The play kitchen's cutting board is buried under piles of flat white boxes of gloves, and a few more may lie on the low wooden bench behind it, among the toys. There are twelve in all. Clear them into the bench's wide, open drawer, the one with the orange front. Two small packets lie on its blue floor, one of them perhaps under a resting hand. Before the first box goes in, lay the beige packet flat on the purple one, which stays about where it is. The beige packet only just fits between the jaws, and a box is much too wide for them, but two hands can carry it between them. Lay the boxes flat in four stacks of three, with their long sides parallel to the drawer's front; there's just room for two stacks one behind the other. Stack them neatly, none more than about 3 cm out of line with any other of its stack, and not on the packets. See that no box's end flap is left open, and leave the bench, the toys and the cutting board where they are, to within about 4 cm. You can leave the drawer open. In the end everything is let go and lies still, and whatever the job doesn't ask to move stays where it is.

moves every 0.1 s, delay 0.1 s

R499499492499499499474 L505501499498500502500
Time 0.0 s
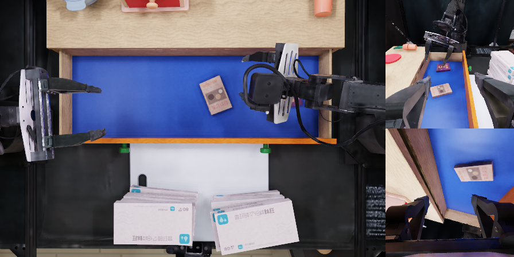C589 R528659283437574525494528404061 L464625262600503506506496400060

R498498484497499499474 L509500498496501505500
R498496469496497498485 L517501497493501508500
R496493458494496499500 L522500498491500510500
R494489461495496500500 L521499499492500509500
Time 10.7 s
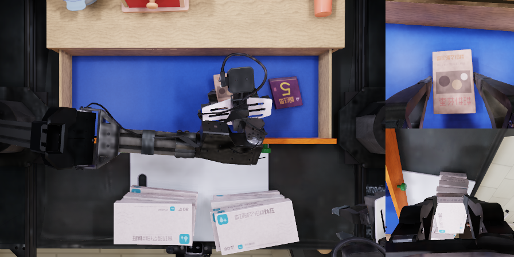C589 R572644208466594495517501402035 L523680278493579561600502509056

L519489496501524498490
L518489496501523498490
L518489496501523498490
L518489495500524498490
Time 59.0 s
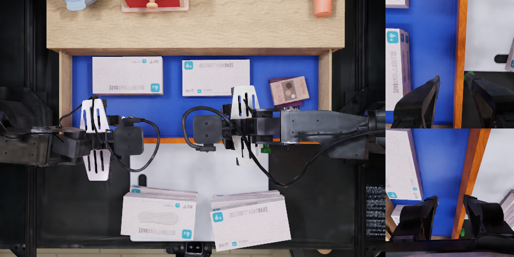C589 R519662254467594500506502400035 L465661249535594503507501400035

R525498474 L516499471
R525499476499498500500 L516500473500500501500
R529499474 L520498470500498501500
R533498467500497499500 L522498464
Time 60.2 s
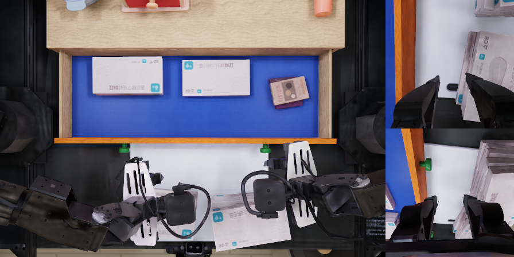C589 R542657228465594497510501401035 L486658221534594505512501401035

R526504478501497499500 L514499471
R526505479501497498500 L514499472500499500500
R528505478 L518500469
R532505473501497498500 L521499465499498500500
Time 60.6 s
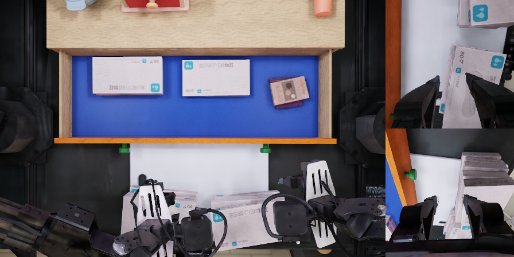C589 R550656219465594496512501401035 L493658211534594506514501401035

R526505479501497499500 L514499471
R523505484 L513498475
R521506486 L512497477
R520506486501498498500 L511498478499499500500
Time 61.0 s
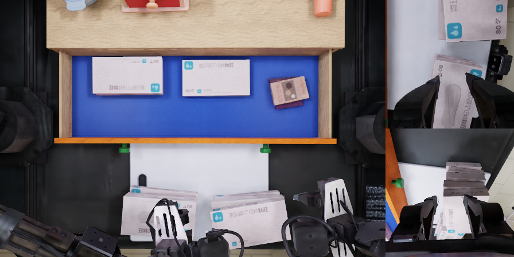C589 R558656211465593495514500401035 L499658203533594506515501401035

R518506488501498498500 L507498478
R515505491 L505498482
R511505494 L503498486499499499500
R504506497 L503499491
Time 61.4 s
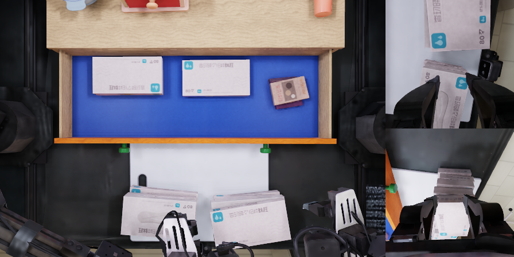C589 R562656207465594495515500401035 L503658198533594507515502401035

R499507498 L504499494
R496508498 L505500496
R494508498 L506500497
R492507499 L507500499
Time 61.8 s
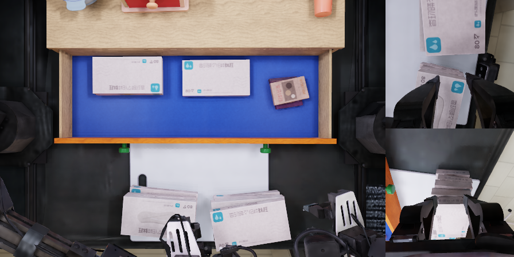C589 R562657206466594495516500401035 L505659196533594506516501401035

R495506500 L505499499
R498505499 L502498500
R500504499 L500498499
R500504499 L499497498
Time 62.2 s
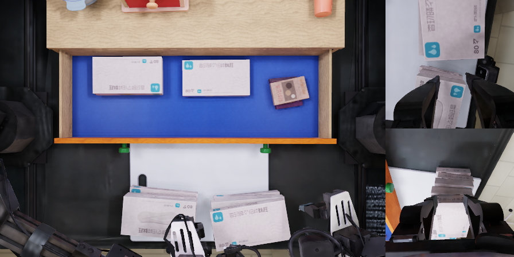C589 R561658206466594495515500401035 L506659196534594507516501401035

R500504499 L499497498
R500504499 L499497498
R501503500 L499498499
L500497499
L500498500
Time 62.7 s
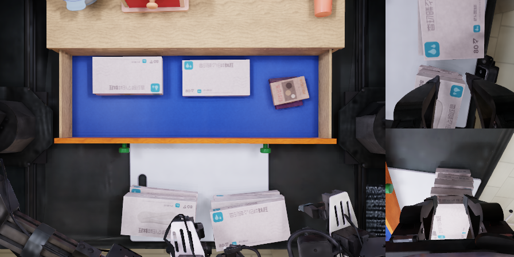C589 R561658206466594495515501401035 L506659196533594506516501401035

L500497499
L500497499
L500497500
L500498500
L500498500
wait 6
R498510501501499500500 L504507499
R496520501502499499500 L508513498
R495523501 L509519499
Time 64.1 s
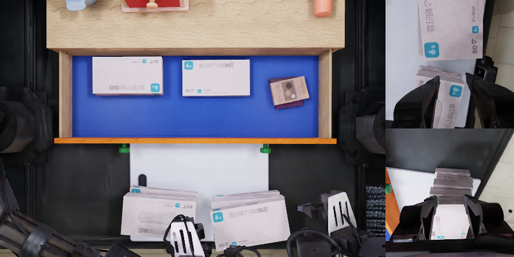C589 R560660205466594495516501401035 L507659195534594505516500401035

R494522501 L509523500
R492512499500501500500 L509519502
R491505498 L508513503
R488500499499501502500 L512509509501498500500
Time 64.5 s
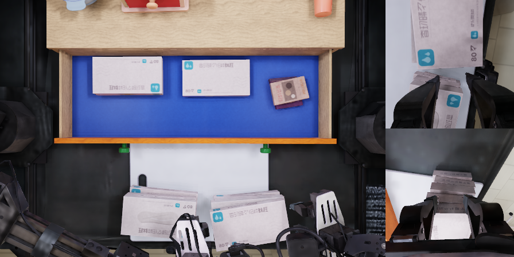C589 R558666205467594496517502401035 L509663195535594505516500401035

R485498499499501503500 L515508515502497499500
R486495498499501503500 L515506517502497499500
R489494499499500503500 L513505516502497499500
R490492500499501503500 L512502515
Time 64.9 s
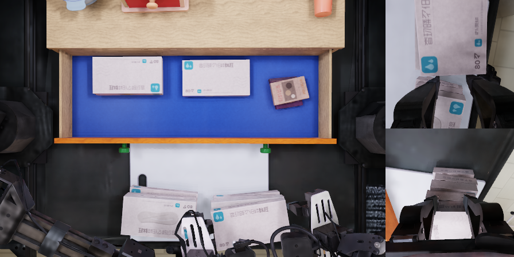C589 R556667204466594496516502401035 L511664196535593506517500401035

R490490501499501503500 L511501515501497499500
R491486501499502503500 L511496515501497499500
R492482501498503503500 L511492514500497499500
R491475505498503503500 L510484518500497498500
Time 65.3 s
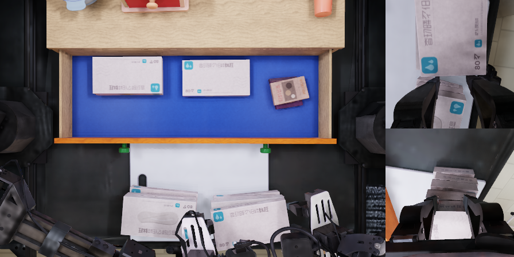C589 R556666205466594497517503401035 L512663197535593507516501401035

R490468508497504503500 L508477522500496498500
R488473521497505503500 L504479534499497498500
R486481531498506502500 L502483546499497497500
R486487536499507502500 L500492552500497498500
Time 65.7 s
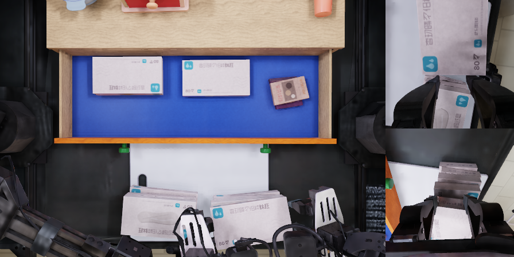C589 R555660208466594497515502401035 L510658201535594506516501401035

R486492539499507502500 L500497556500497498500
R485493540498506503500 L499499556500498498500
R484494539498505503500 L499499553
R483493538498505504500 L499499552500499498500
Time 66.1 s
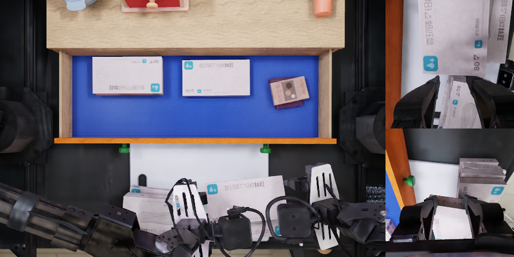C589 R551658221466594498510502401035 L507657214535594505514500401035

R483493539498506504500 L498500553
R484493537498506504500 L499499550500499497500
R484494537498506504500 L499499550499499496500
R483495539498505504500 L499501550499499497500
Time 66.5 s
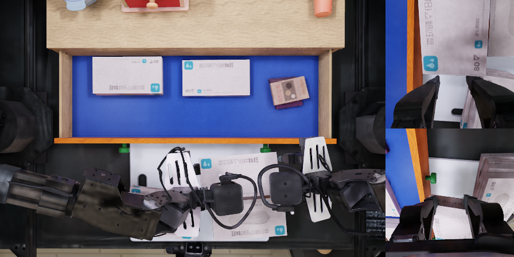C589 R548658233466594499507501400035 L504657228535594505511501401035

R484494535498505504500 L500500545499498497500
R481493536498505505500 L499501545499498497500
R478491536498505506500 L498501545499500496500
R477491534498505505500 L499501541499500496500
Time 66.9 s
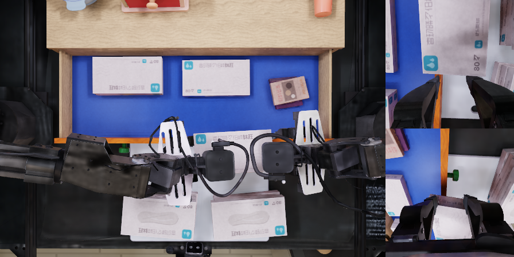C589 R545658245466594499505501400035 L500657242535594503508500400035

R477493535498505505500 L499502541498499497500
R476493536498504506500 L498503540498500497500
R477492533499505506500 L499503536498500497500
R479501531499505505500 L499512532499500497500
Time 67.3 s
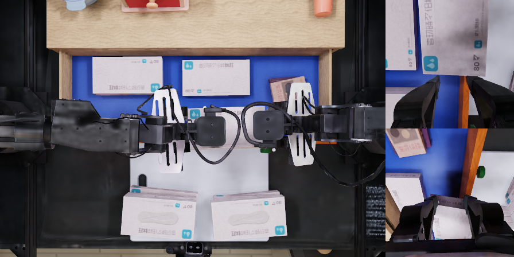C589 R542660258466594500502500400035 L497658256535594502505500400035

R481509527499503504500 L500520528499501498500
R483512526499503504500 L499523526499501499500
R486506518499503505500 L502517517
R488507513499502504500 L504519511498500498500
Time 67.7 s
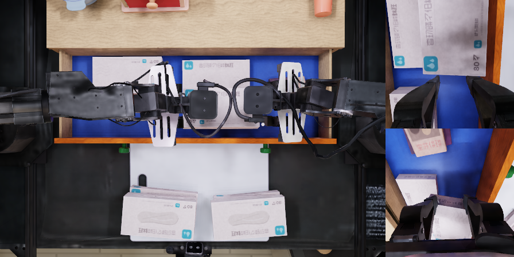C589 R539664267467594500501501400035 L495662265535594501502501400035

R489510508499501504500 L504521506
R490510507500501504500 L504521506499501499500
R490507507500502504500 L505518505
R491505505500502503500 L505516503
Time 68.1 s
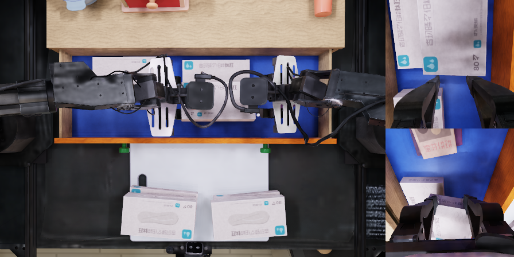C589 R538670271466594501500501400035 L494668270535594501500501400035

R491504504499501503500 L505515502
R492502503499501504500 L505513500
R492502502500501504500 L506513499498500498500
R492503501500501504500 L505513498499501499500
